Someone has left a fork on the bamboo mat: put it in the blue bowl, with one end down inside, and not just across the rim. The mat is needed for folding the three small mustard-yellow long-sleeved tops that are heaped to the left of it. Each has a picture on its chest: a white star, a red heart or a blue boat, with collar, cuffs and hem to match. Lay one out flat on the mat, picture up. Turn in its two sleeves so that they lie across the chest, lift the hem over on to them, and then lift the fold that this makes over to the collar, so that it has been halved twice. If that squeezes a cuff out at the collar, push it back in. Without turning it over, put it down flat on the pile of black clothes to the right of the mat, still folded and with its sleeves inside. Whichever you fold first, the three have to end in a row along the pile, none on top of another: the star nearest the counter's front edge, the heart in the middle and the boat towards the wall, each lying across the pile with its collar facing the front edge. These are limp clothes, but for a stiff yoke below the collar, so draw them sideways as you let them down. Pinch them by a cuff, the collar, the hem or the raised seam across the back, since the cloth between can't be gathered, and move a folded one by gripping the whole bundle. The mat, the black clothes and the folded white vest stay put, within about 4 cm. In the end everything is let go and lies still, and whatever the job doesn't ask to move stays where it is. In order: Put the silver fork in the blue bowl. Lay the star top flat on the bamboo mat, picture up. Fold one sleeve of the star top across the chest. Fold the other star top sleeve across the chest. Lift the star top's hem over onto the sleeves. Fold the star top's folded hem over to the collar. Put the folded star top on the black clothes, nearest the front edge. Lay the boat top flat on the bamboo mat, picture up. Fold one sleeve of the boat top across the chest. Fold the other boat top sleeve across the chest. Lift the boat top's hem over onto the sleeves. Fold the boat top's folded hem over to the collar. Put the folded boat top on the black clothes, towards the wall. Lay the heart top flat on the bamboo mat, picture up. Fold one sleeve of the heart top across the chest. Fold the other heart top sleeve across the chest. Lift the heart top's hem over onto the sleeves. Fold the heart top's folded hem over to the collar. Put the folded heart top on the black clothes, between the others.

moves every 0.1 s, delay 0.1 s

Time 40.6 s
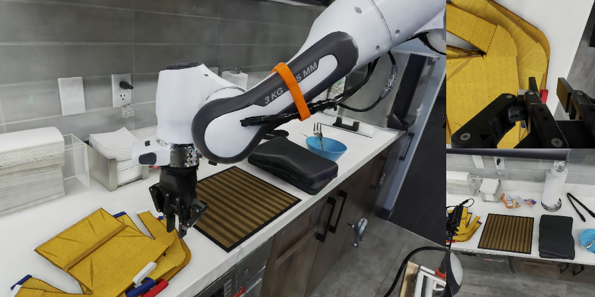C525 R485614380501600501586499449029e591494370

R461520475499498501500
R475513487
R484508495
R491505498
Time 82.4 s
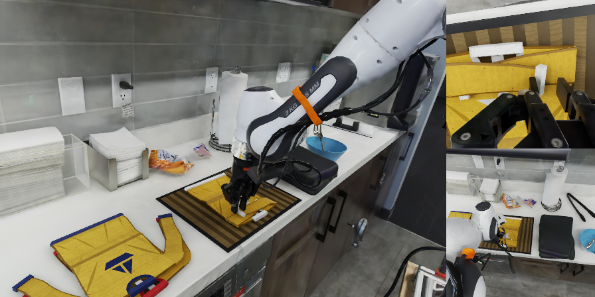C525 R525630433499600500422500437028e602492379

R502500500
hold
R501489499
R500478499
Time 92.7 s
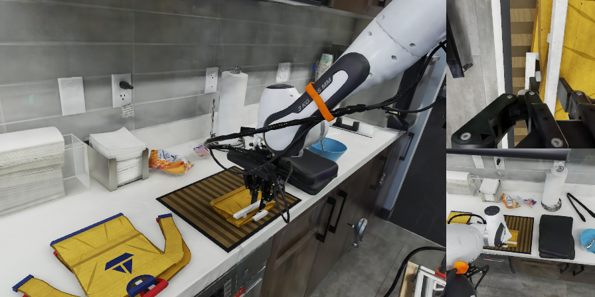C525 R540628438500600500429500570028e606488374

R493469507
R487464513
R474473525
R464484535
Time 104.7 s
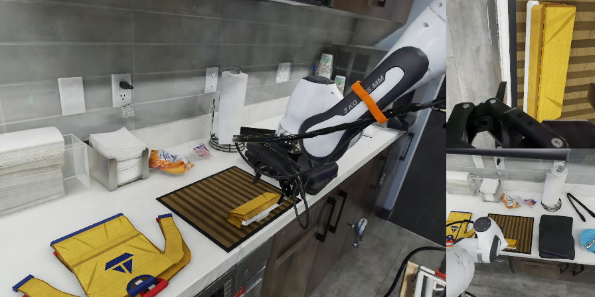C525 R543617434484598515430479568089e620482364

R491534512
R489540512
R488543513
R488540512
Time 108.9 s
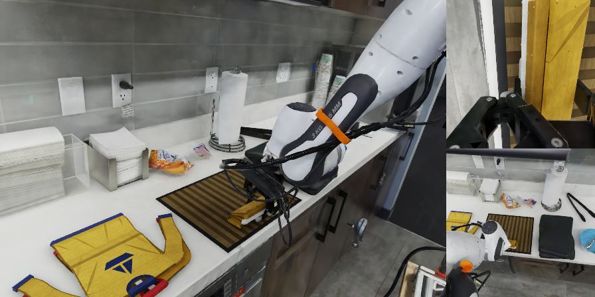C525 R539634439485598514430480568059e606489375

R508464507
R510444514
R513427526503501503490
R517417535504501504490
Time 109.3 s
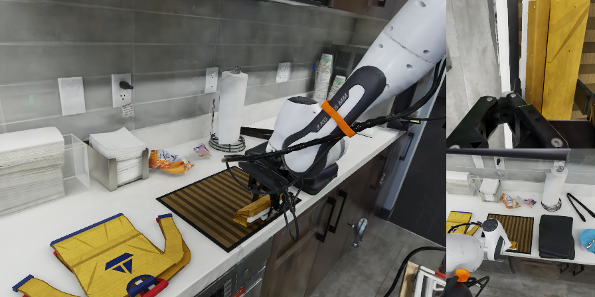C525 R543630437489599510429485569059e610487372

R526424545505501505490
R533435553505502505490
R542455564505502504490
R549470571504503503490
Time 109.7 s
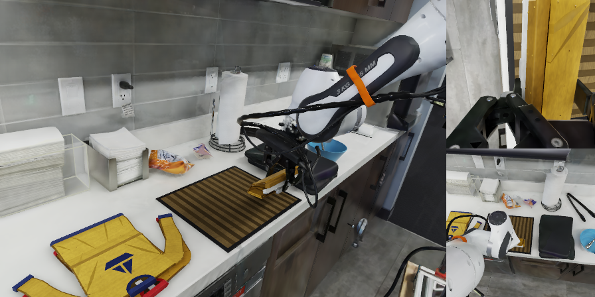C525 R553612446488599511430484570059e623482365

R552480578504503503490
R554485582504503502490
R554487586505503502490
R554489588505504501490
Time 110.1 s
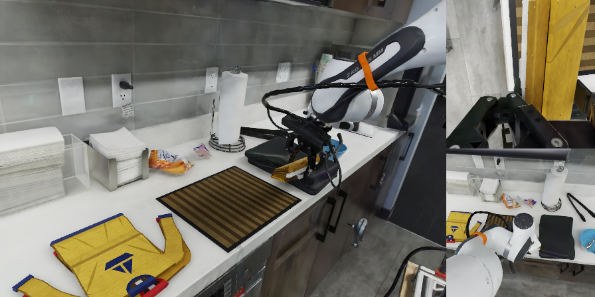C525 R572609462486598511432483572059e626482367

R552490587505504501490
R551491586505503500490
R541495577505502499490
R532499568505502499490
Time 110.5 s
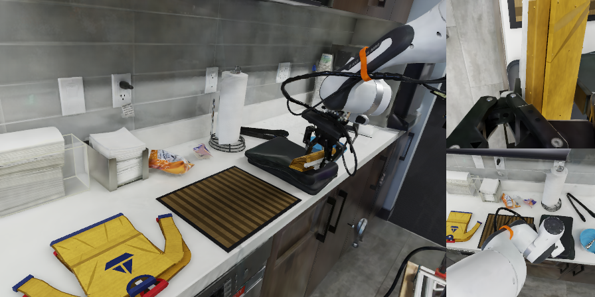C525 R589609480485598511435482574059e624484374

R519508555505502499490
R510516547505501499490
R504520539505501499490
R501520537506501499490
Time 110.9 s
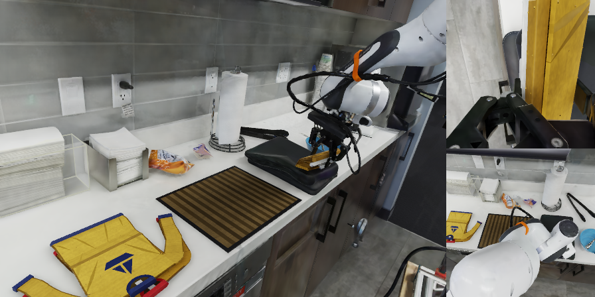C525 R596614488485598510436483575059e621487382

R500511535507501499490
R500502533507501499490
R502498531507501499490
R502498530507501498490
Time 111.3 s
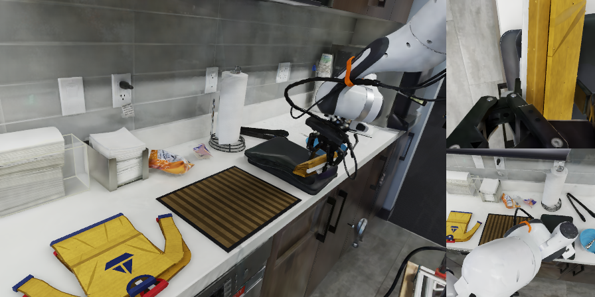C525 R595618490485598510436483575058e619489386

R502498529507501498515
R502498529507501498515
R502498527506501498515
R502498519504501499508
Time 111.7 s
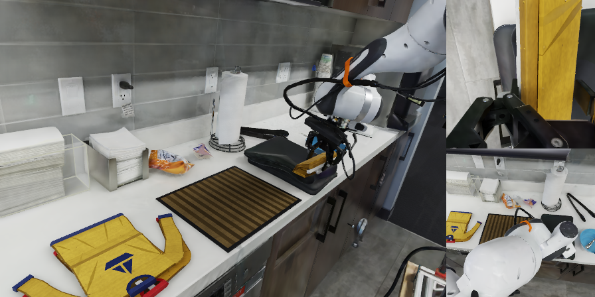C525 R595618493485598513436481574068e618490387

R501496511
R499494503
R499494499
R499495496
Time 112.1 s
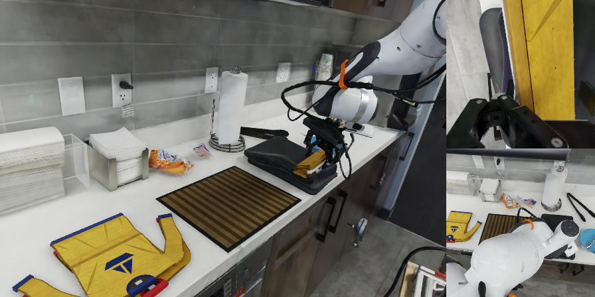C525 R596619498487598516436480574072e616492389

R499496495
R500496495
R500496495
R500497494
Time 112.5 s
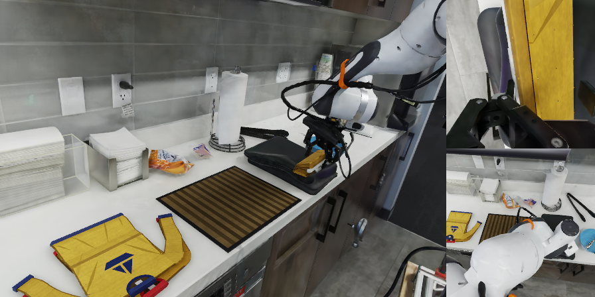C525 R596618499487598516436479574072e616491389

R500498494
R500500494
R501501495
R501501497
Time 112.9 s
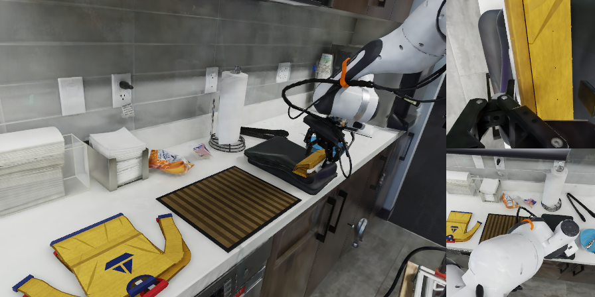C525 R595617498486598516436479574072e617491388

R500501498
hold
hold
hold
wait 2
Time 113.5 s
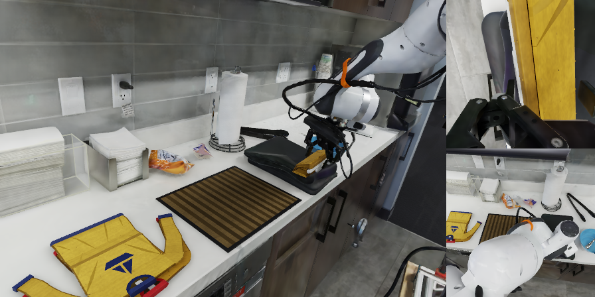C525 R596617497486598516436479574072e617491388

hold
hold
hold
hold
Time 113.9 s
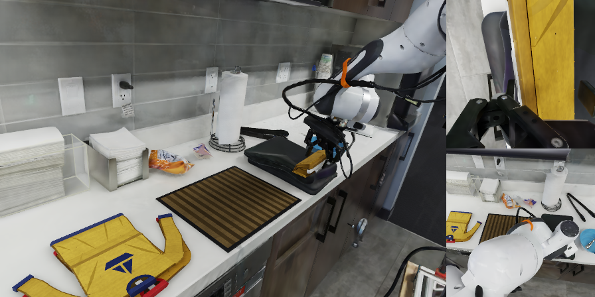C525 R596617497486598516436479574072e617491388

hold
R501489499
R502479498
R505459496
R508444494
R504443488
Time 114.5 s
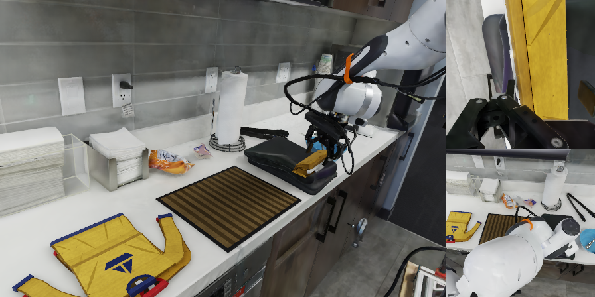C525 R596612496485598515436479574072e619489385

R498448483
R484467472499500498500
R473484462498499497500
R456498446497499496491
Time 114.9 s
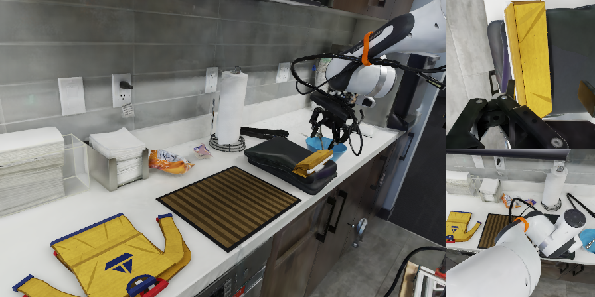C525 R594597492485598515436479574072e625484376

R443504435497499495491
R434504426497499495488
R431502422497499496494
R431501421498499496490
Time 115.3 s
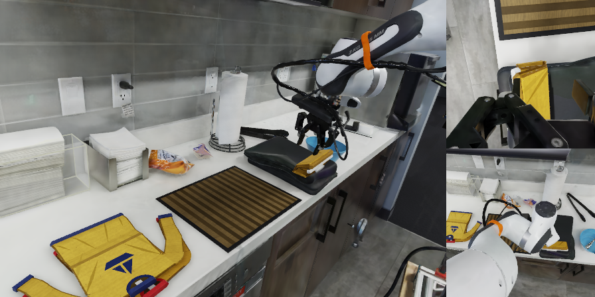C525 R576597474489599510434485574059e627482368

R433500421498499496494
R434501422498499495491
R434501424497499495495
R433502425498499495490
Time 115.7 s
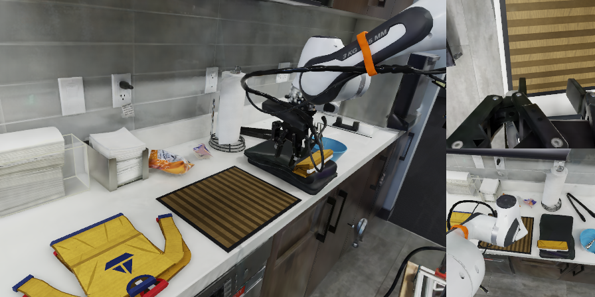C525 R553598449492599506432490573048e626481361

R432503427498499496494
R431505429498499496490
R428506431497499495495
R426512433497500495489
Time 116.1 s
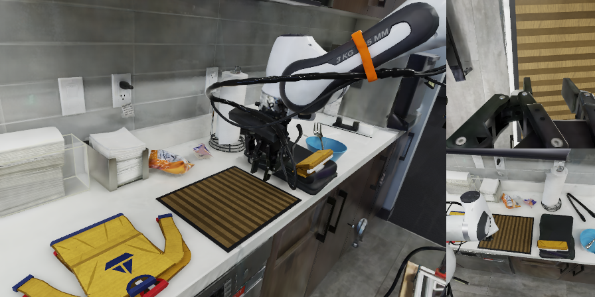C525 R533598424495600503430494572037e623481358

R422518434496500495494
R423525437497500496495
R424529439498500497500
R425534441
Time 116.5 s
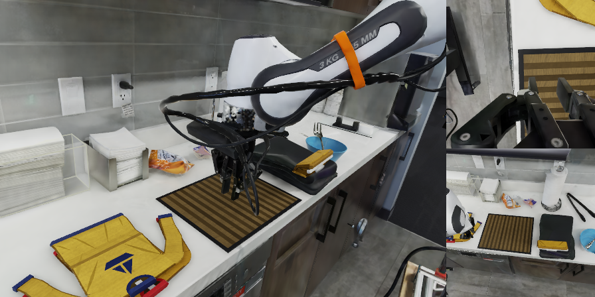C525 R513601401498600500430499571029e614483360

R426536442
R425540442
R424543442
R429542448
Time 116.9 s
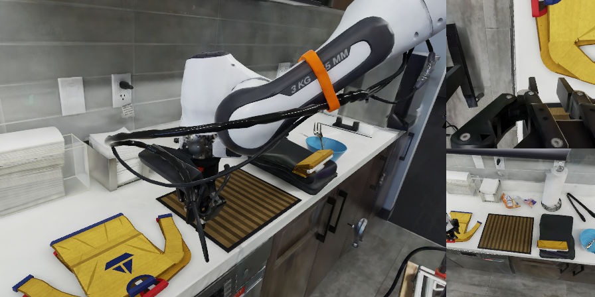C525 R495609381500600499429501571029e600488363

R434541454
R446533468
R457526479
R469517491
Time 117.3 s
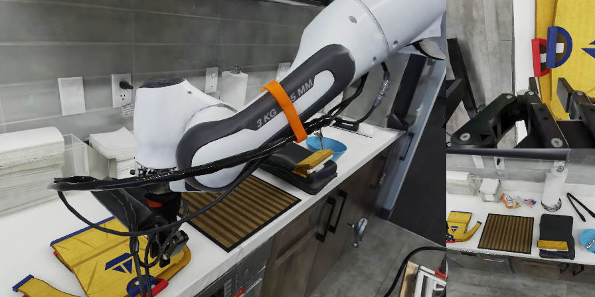C525 R481618366501600498429502571029e586496363

R479511498
R485507501
R489506502
R490506501
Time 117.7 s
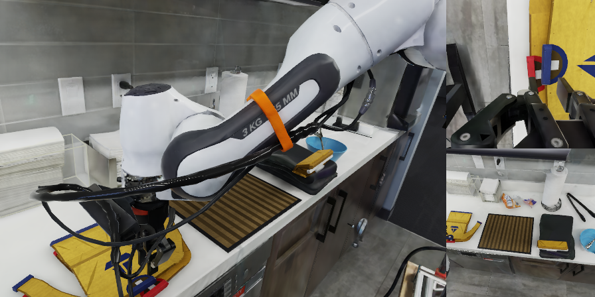C525 R476620364500600498430502571029e582499364

R491507501
R492507500
R494506500
R496504501
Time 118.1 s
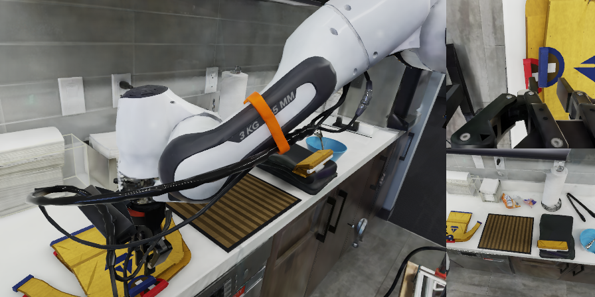C525 R475621364500600499430501571029e581500364

R498501501
hold
R500498501
R501498500
